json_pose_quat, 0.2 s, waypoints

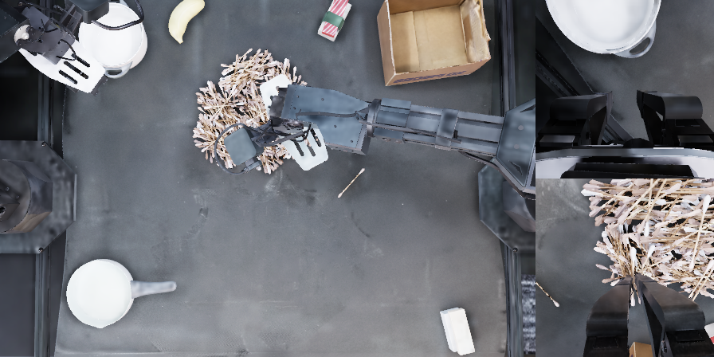R 115 -37 53, 0 -3 -100, 89 45 -1, 1. L 198 329 99, -1 1 -100, -57 -82 0, 25. Camera -9 7 858, 5 1 -100, 0 -100 -1
{"right": {"position": [0.115, -0.037, 0.053], "rotation": [0.007, 0.522, 0.853, -0.012], "gripper": 0.001}, "left": {"position": [0.198, 0.329, 0.099], "rotation": [0.001, -0.954, 0.298, 0.005], "gripper": 0.025}}

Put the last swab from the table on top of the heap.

{"right": {"position": [0.118, -0.035, 0.056], "rotation": [0.005, 0.524, 0.852, -0.004], "gripper": 0.000}}
